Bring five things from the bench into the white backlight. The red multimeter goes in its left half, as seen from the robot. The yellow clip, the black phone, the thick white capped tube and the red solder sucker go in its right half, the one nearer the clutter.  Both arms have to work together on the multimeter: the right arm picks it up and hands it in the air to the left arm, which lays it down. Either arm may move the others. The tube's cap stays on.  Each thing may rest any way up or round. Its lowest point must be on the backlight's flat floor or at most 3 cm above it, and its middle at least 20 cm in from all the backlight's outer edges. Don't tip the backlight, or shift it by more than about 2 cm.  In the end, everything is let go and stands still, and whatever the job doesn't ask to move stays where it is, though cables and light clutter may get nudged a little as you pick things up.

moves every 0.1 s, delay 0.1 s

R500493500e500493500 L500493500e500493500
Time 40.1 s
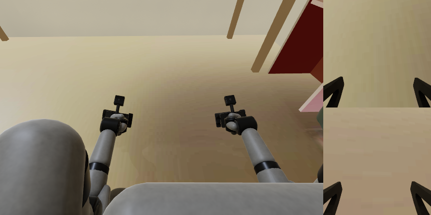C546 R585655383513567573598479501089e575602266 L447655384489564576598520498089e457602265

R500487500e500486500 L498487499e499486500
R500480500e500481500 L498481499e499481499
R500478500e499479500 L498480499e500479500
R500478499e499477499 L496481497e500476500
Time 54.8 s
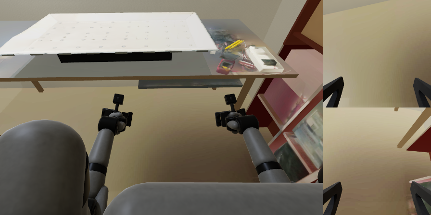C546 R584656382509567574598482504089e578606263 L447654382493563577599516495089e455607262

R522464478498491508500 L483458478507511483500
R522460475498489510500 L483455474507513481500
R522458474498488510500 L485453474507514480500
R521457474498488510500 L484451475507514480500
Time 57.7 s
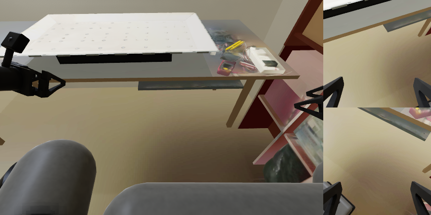C546 R609588348453561563579499561089e606583237 L414573355532556576592499462089e416582246

B519505498
B519505498
B519505498
B519505499
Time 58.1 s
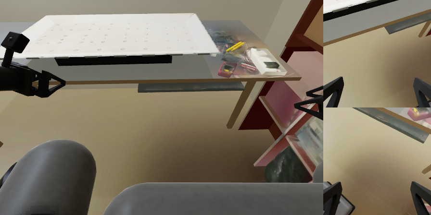C546 R610588344453561563580499561089e606583234 L415573351532556576592499462089e417582243

B519505499
B519505498
B519505498
B519505498
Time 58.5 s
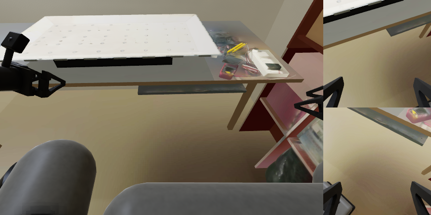C545 R615588346453561563580499561089e612582235 L420573353532556576592499462089e422581245

B519505498
B519505498
B519505498
B519505499
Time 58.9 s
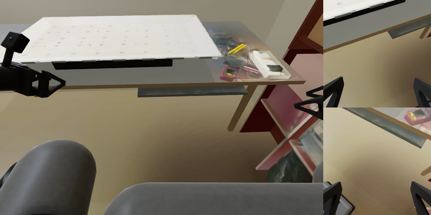C546 R611589345453561563580499561089e607583234 L416574352532556576592499462089e418582244

B519505498
B519505498
B519504498
B519504498
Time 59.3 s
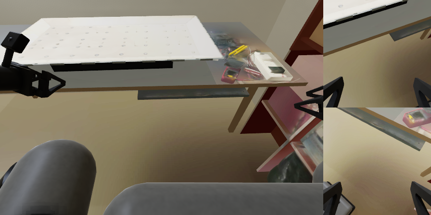C546 R613590346452561563579499562089e611584235 L418575350531556577593499463089e422583242

B519505498
B519505498
B519505499
B518505499
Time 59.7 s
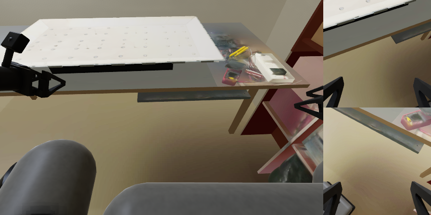C546 R613589345453561563579499561089e610583234 L418574352532556576592499462089e420583243

B518505498
B519505498
B519505498
B519505498
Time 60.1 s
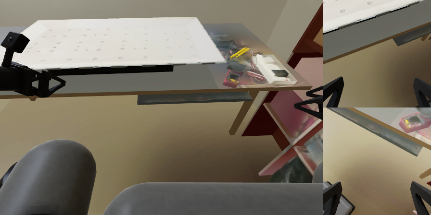C546 R613591349453561563579499561089e610585238 L418576355532556576593499462089e421584247

B519505498
B519505498
B519505498
B519505499
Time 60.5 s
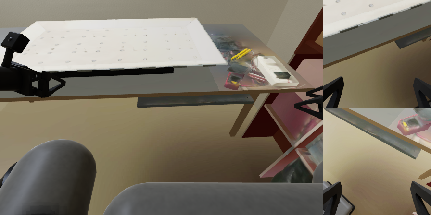C546 R612589344454561564580499560089e608583233 L417574353533556576592499461089e418583245

B519505499
B519505498
B519505498
B519505498
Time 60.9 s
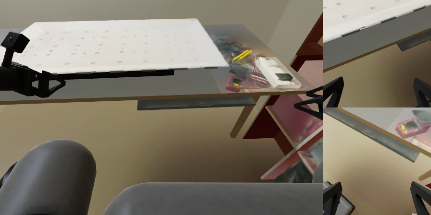C545 R612587346453561563579499561089e609582235 L417572352532556576593499462089e419581244

B519505498
B519505498
B519505498
B519505498
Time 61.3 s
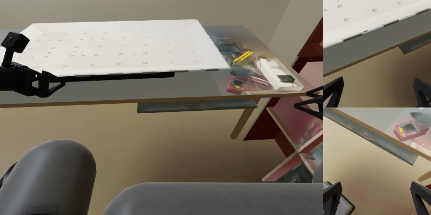C546 R611589346452561563579499561089e609583236 L416574352531556576593499462089e419582244

B519505498
B519505498
B518504499
B518504499
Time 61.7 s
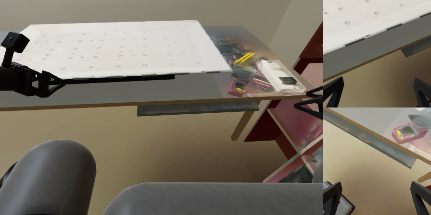C546 R611588346453561563579499561089e608583235 L416573353532556576592499462089e419582244

B518505498
B519505498
B519505498
B519505498
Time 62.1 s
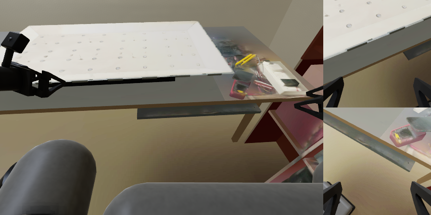C546 R612589347452561563579499561089e610583236 L417574352531556576593499462089e420582244

B519505498
B519505498
B519505498
B519505498
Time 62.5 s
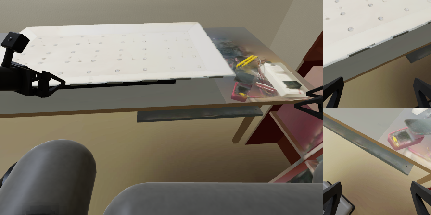C547 R613592345452561563579499562089e612586234 L418577349531556577593499463089e422586241

B519505498
B519505499
B519505499
B519505498
